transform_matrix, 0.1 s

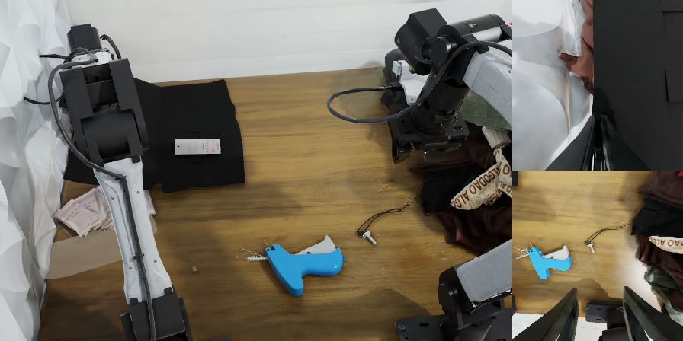R 202 -172 233, 23 6 -97, 7 -100 -4, 47. L 542 389 90, 50 32 -80, -7 -91 -41, 9. Camera -444 143 869, 71 -8 -70, -11 -99 0
right matrix: 0.970 0.067 0.233 0.202 0.055 -0.997 0.058 -0.172 0.236 -0.044 -0.971 0.233; gripper: 0.047
left matrix: 0.862 -0.075 0.501 0.542 -0.267 -0.908 0.324 0.389 0.430 -0.413 -0.803 0.090; gripper: 0.009

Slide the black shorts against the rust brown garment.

right matrix: 0.970 0.068 0.233 0.202 0.056 -0.997 0.057 -0.172 0.236 -0.042 -0.971 0.233; gripper: 0.048
left gripper: 0.000
